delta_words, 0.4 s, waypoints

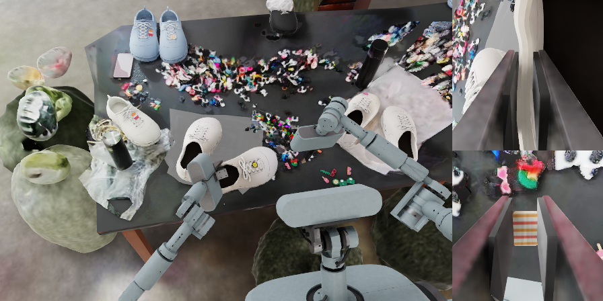R 272 1155 644, -15 99 1, 96 15 24, 14. L -25 1101 582, 27 62 74, 30 67 -68, 8. Camera 1244, 0 86 50, 100 0 0

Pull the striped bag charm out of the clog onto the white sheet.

R right 159 down 70 near 7 tipnear 4 cw 11 tipright 10 close 14 L close 8
